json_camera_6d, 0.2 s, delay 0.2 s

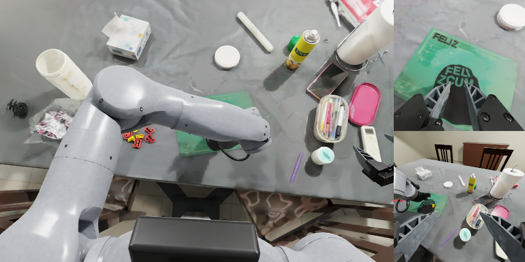R 407 28 537, -26 -57 78, 95 -31 9, 82. L 83 -24 815, -21 -10 97, 85 -52 13, 27. Camera 825, 0 -28 -96
{"right": {"position": [0.407, 0.028, 0.537], "rotation": [-0.187, -0.764, -0.617, 0.948, -0.305, 0.090], "gripper": 0.082}, "left": {"position": [0.083, -0.024, 0.815], "rotation": [-0.490, -0.850, -0.192, 0.846, -0.517, 0.131], "gripper": 0.027}}

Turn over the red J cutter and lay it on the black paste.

{"right": {"position": [0.407, 0.028, 0.537], "rotation": [-0.187, -0.764, -0.617, 0.948, -0.305, 0.090], "gripper": 0.082}, "left": {"position": [-0.046, -0.025, 0.810], "rotation": [-0.628, -0.779, -0.006, 0.768, -0.620, 0.163], "gripper": 0.027}}
